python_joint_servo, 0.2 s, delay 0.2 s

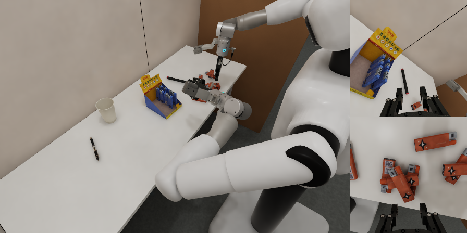R joints 113 47 -127 -81 119 66 -11, 465 -306 90, 0 0 -100, 38 -93 0, 39. L joints -58 30 91 -123 -79 -49 72, 443 -10 222, 94 -24 -24, 4 -62 78, 31. Camera 64 535 750, 44 -51 -74, -77 -64 -1
right.servo_j([1.964, 0.821, -2.217, -1.416, 2.079, 1.149, -0.198])
right.gripper.move(0.039)
left.servo_j([-1.021, 0.521, 1.586, -2.147, -1.377, -0.857, 1.263])
left.gripper.move(0.031)

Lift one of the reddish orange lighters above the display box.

right.servo_j([1.917, 0.791, -2.198, -1.394, 1.666, 1.136, 0.166])
right.gripper.move(0.040)
left.servo_j([-1.021, 0.523, 1.586, -2.146, -1.376, -0.857, 1.261])
left.gripper.move(0.030)
